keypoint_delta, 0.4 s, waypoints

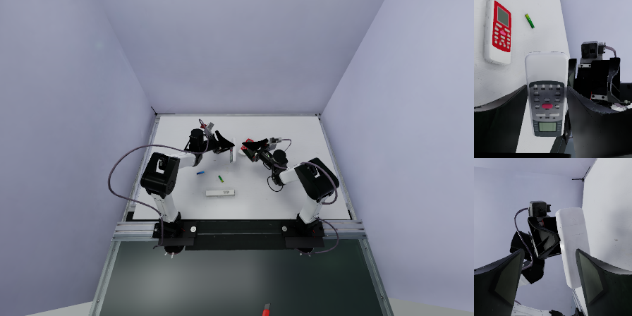R 49 777 540, -68 -6 73, 2 100 9, 66. L -29 810 568, 84 23 50, 38 -89 -24, 50. Camera 957, 1 85 52, 100 -1 0

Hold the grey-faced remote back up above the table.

R500500500500501499500501499 L498497514478481520525413497
